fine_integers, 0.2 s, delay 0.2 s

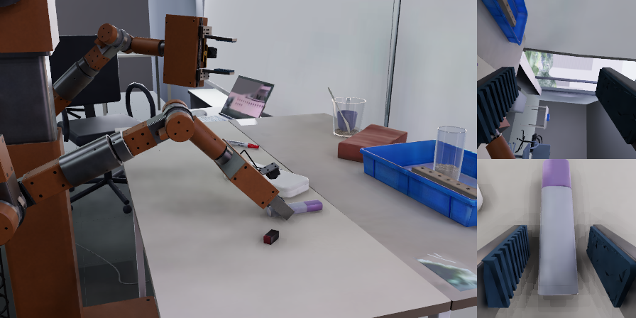R 486 -302 18, 71 1 -71, 0 -100 -1, 43. L 445 -75 292, 71 -71 -6, 9 0 100, 61. Camera 144 -1127 401, 28 91 -30, 96 -29 0
48582,-30227,1835,-28894,76,-11966,4271,44460,-7527,29236,15109,6860,5499,6126

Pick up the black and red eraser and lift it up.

48162,-30574,3953,-28622,-1026,-11713,4189,44444,-7648,29023,15152,6845,5483,6102
